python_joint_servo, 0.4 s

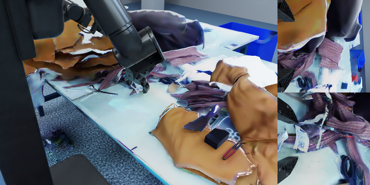R joints -25 -23 60 -80 -67 31 -24, 409 6 23, 41 39 -83, 34 -90 -25, 80. L joints 10 9 0 -125 4 55 -7, 479 223 214, 80 -13 -59, -16 -99 -1, 105. Camera -326 -849 657, 57 65 -51, 75 -66 0
right.servo_j([-0.437, -0.403, 1.045, -1.394, -1.175, 0.533, -0.424])
right.gripper.move(0.080)
left.servo_j([0.177, 0.154, 0.002, -2.188, 0.073, 0.967, -0.119])
left.gripper.move(0.105)

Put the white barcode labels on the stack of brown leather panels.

right.servo_j([-0.440, -0.403, 1.045, -1.391, -1.175, 0.530, -0.423])
right.gripper.move(0.014)
